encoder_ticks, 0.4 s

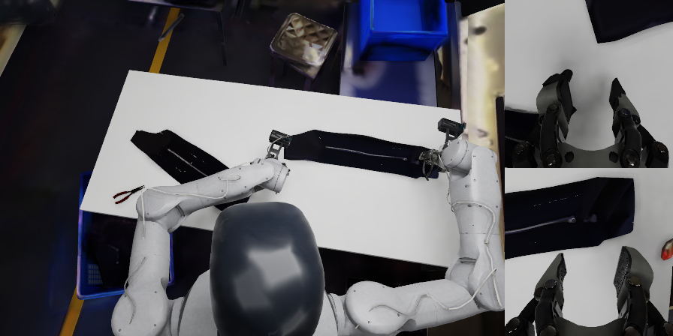R joints -20 -10 35 -78 -9 19 74, 453 -598 135, 35 -14 -93, -37 -93 0, 61. L joints 13 -83 -10 -85 27 52 -67, 470 -85 69, 45 -18 -88, -38 -93 0, 43. Camera 74 6 1144, 34 0 -94, -2 -100 -1
1825,1940,2450,1158,1946,2260,2888,61,2195,1100,1934,1083,2353,2643,1291,43

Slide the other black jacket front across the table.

1805,1891,2435,1321,1940,2144,2827,51,2221,995,1895,1233,2413,2653,1300,44
